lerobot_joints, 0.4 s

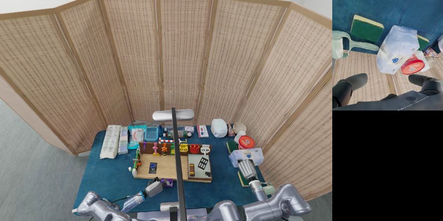R joints 11 -47 -8 -106 -85 89 -57, 310 -492 252, 41 -40 -82, 87 45 21, 64, tips -15 87 132, -23 144 135, -28 81 85, -45 82 78, -63 85 72. L joints -30 -90 6 -88 114 68 85, 304 92 103, 71 -10 -69, 7 -98 21, 95, tips 0 69 142, 10 155 147, 16 84 79, 34 90 74, 51 88 66. Camera -105 22 1252, 69 -2 -73, -5 -100 -2
{"right_j1.pos": 10.6, "right_j2.pos": -46.8, "right_j3.pos": -8.5, "right_j4.pos": -106.4, "right_j5.pos": -85.2, "right_j6.pos": 88.8, "right_j7.pos": -56.9, "right_grip.pos": 61, "right_thumb_x.pos": -15.4, "right_thumb_y.pos": 87.1, "right_thumb_z.pos": 131.8, "right_index_x.pos": -22.8, "right_index_y.pos": 144.1, "right_index_z.pos": 134.8, "right_middle_x.pos": -28.2, "right_middle_y.pos": 81.5, "right_middle_z.pos": 85.3, "right_ring_x.pos": -45.0, "right_ring_y.pos": 82.3, "right_ring_z.pos": 77.6, "right_little_x.pos": -63.1, "right_little_y.pos": 85.1, "right_little_z.pos": 72.5, "left_j1.pos": -30.0, "left_j2.pos": -90.3, "left_j3.pos": 5.9, "left_j4.pos": -87.6, "left_j5.pos": 113.5, "left_j6.pos": 68.0, "left_j7.pos": 84.8, "left_grip.pos": 92, "left_thumb_x.pos": 0.1, "left_thumb_y.pos": 69.5, "left_thumb_z.pos": 141.7, "left_index_x.pos": 9.8, "left_index_y.pos": 155.4, "left_index_z.pos": 147.4, "left_middle_x.pos": 16.2, "left_middle_y.pos": 84.1, "left_middle_z.pos": 79.2, "left_ring_x.pos": 34.1, "left_ring_y.pos": 89.5, "left_ring_z.pos": 73.6, "left_little_x.pos": 51.4, "left_little_y.pos": 87.7, "left_little_z.pos": 66.4}

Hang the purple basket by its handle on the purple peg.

{"right_j1.pos": 10.6, "right_j2.pos": -46.8, "right_j3.pos": -8.5, "right_j4.pos": -106.4, "right_j5.pos": -85.2, "right_j6.pos": 88.8, "right_j7.pos": -56.9, "right_grip.pos": 65, "right_thumb_x.pos": -15.3, "right_thumb_y.pos": 87.6, "right_thumb_z.pos": 131.4, "right_index_x.pos": -22.9, "right_index_y.pos": 143.6, "right_index_z.pos": 134.8, "right_middle_x.pos": -28.1, "right_middle_y.pos": 81.5, "right_middle_z.pos": 85.3, "right_ring_x.pos": -45.0, "right_ring_y.pos": 82.3, "right_ring_z.pos": 77.5, "right_little_x.pos": -63.1, "right_little_y.pos": 85.1, "right_little_z.pos": 72.5, "left_j1.pos": -28.0, "left_j2.pos": -101.3, "left_j3.pos": 7.4, "left_j4.pos": -78.5, "left_j5.pos": 116.9, "left_j6.pos": 66.1, "left_j7.pos": 95.9, "left_grip.pos": 100, "left_thumb_x.pos": 0.0, "left_thumb_y.pos": 70.0, "left_thumb_z.pos": 141.4, "left_index_x.pos": 9.9, "left_index_y.pos": 154.8, "left_index_z.pos": 147.6, "left_middle_x.pos": 16.2, "left_middle_y.pos": 84.1, "left_middle_z.pos": 79.2, "left_ring_x.pos": 34.1, "left_ring_y.pos": 89.5, "left_ring_z.pos": 73.6, "left_little_x.pos": 51.4, "left_little_y.pos": 87.7, "left_little_z.pos": 66.4}
